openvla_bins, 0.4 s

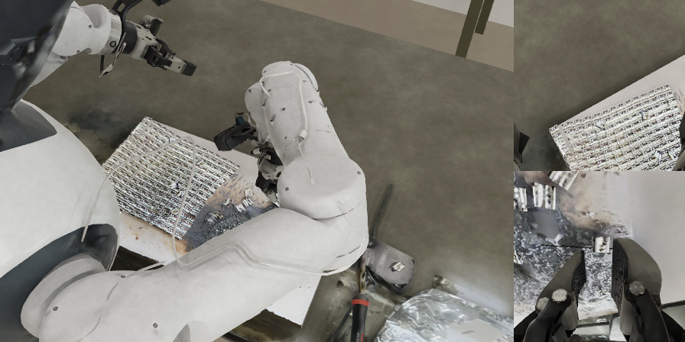R 37 45 1196, -3 67 74, 70 -52 49, 20. L -148 -221 1182, 66 6 75, 57 61 -55, 120. Camera 991, 0 -66 -75

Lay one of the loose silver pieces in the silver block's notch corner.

129 133 132 128 129 127 40 128 128 128 128 128 128 255
